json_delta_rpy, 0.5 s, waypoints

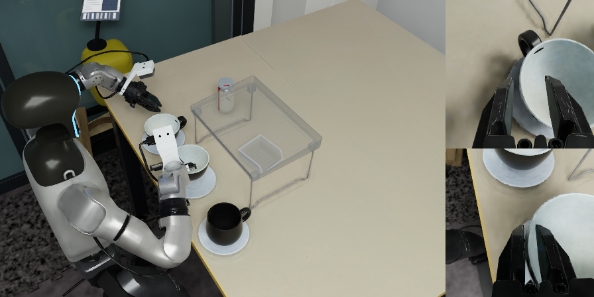R 262 31 101, 29 78 -55, 96 -27 12, 10. L 324 242 100, 63 -49 -60, -48 -86 20, 27. Camera -50 -730 1020, 36 58 -73, 85 -52 1

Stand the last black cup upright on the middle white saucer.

{"right": {"position": {"x": 4.1, "y": 1.1, "z": -13.9}, "rotation": {"roll": 0.5, "pitch": -0.9, "yaw": -0.5}, "grip": 0.00}, "left": {"position": {"x": -0.1, "y": 0.0, "z": -0.1}, "rotation": {"roll": 0.1, "pitch": 0.1, "yaw": 0.0}, "grip": 0.34}}
